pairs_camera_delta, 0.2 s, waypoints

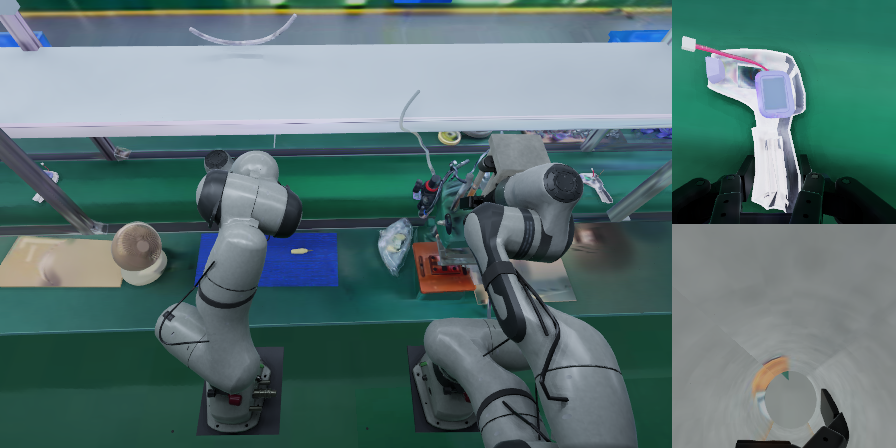R 379 -47 994, -1 5 100, 100 0 1, 88. L -375 -88 1446, -6 28 96, 98 -14 11, 44. Camera 1215, 2 -51 -86

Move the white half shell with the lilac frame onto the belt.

L: position x=+2 y=-1 z=+1 rotation rx=+0.1 ry=+0.2 rz=+0.1 grip=-41
